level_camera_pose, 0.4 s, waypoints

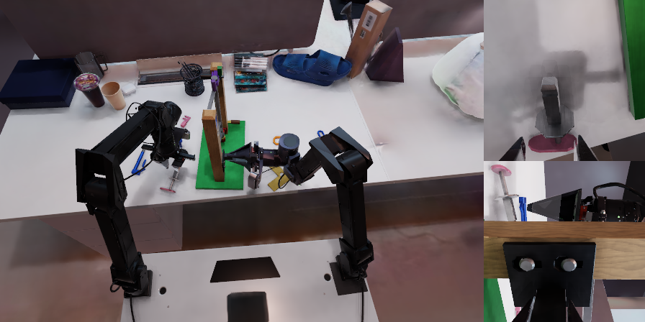R -47 761 482, -100 0 2, 0 -100 -1, 20. L -239 795 467, -3 100 -8, 96 0 -26, 33. Camera 863, -2 85 52, 100 2 0
R488690370400500502500400499020 L440699367497600492596500474033

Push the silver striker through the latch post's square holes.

R488692370400500502500400500000 L440699367497600492597500474033
